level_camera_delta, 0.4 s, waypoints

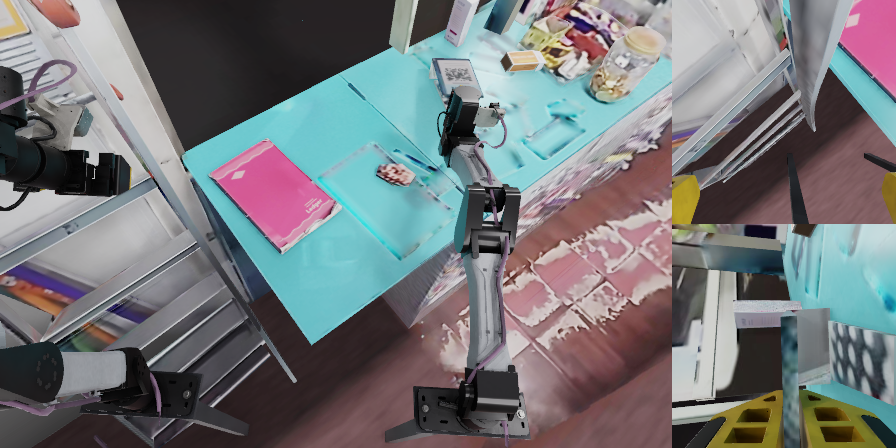R 353 737 825, 32 18 93, -1 98 -18, 6. L -379 527 384, 3 89 46, 100 -2 -3, 94. Camera 827, 2 86 50, 100 -2 0

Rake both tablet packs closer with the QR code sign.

R503513447487500498494 L500500500
